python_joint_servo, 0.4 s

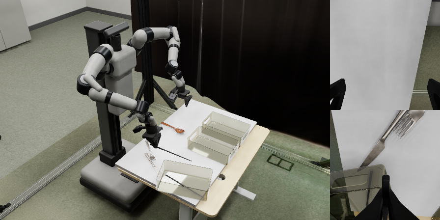R joints -62 63 -64 -100 -64 -55 -38, 423 -260 145, 19 0 -98, -7 100 -2, 6. L joints -54 73 -74 -140 -6 58 -57, 314 178 128, 1 1 -100, -100 1 -1, 89. Camera 1153 -1301 1239, -45 69 -56, 84 54 0
right.servo_j([-1.074, 1.106, -1.110, -1.738, -1.124, -0.966, -0.664])
right.gripper.move(0.006)
left.servo_j([-0.934, 1.271, -1.285, -2.450, -0.112, 1.015, -0.995])
left.gripper.move(0.089)

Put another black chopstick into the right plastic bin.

right.servo_j([-1.005, 0.777, -0.835, -1.234, -1.291, -1.172, -0.612])
right.gripper.move(0.000)
